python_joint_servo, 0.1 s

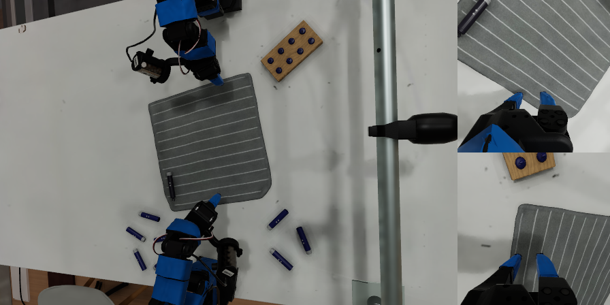R joints -5 -30 44 61 18, -26 -130 73, -4 27 -96, -39 88 26, 19. L joints -5 -29 49 53 -34, -14 127 60, -1 -30 -96, -64 -73 24, 24. Camera -263 -25 665, 34 7 -94, -94 -1 -34
right.servo_j([-0.079, -0.527, 0.769, 1.058, 0.319])
right.gripper.move(0.019)
left.servo_j([-0.089, -0.505, 0.855, 0.920, -0.595])
left.gripper.move(0.024)

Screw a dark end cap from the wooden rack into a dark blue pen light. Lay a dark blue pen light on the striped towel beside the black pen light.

right.servo_j([-0.143, -0.316, 0.588, 1.128, 0.362])
right.gripper.move(0.014)
left.servo_j([-0.217, -0.318, 0.647, 1.027, -0.617])
left.gripper.move(0.023)
